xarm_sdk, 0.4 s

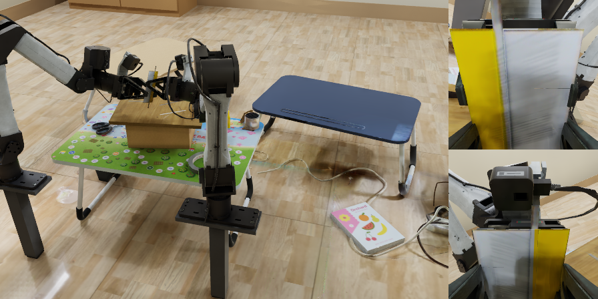R 261 -47 523, 8 99 8, 92 -4 -39, 60. L 250 -26 495, -9 -99 -11, -91 4 40, 60. Camera -837 -553 1037, 82 22 -53, 26 -97 0
right.set_servo_cartesian([261.3, -46.7, 522.9, -78.4, -66.8, -15.3])
right.set_gripper_position(518)
left.set_servo_cartesian([250.4, -26.3, 495.4, 105.2, -65.4, -19.2])
left.set_gripper_position(518)

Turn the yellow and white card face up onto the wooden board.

right.set_gripper_position(670)
left.set_servo_cartesian([250.7, -26.4, 495.3, 105.4, -65.4, -19.3])
left.set_gripper_position(451)
